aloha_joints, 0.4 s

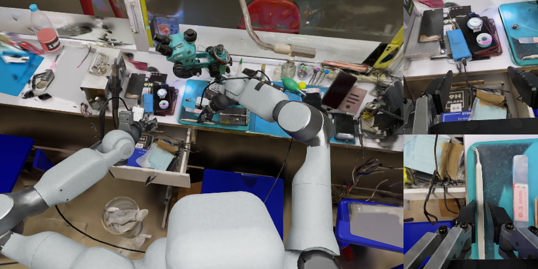R joints -143 -80 68 51 88 -13 -44, 651 8 27, 11 45 -89, 97 -24 0, 17. L joints -14 -27 60 -110 -103 23 -37, 609 216 126, 72 -15 -67, -21 -98 0, 69. Camera -38 30 1127, 49 -2 -87, -5 -100 0
[-0.249, -0.467, 1.044, -1.917, -1.800, 0.403, -0.654, 0.69, -2.500, -1.388, 1.192, 0.892, 1.544, -0.235, -0.771, 0.17]

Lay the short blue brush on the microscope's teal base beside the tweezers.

[-0.249, -0.467, 1.044, -1.917, -1.800, 0.403, -0.654, 0.70, -2.347, -1.206, 1.258, 1.234, 1.795, -0.460, -0.358, 0.17]
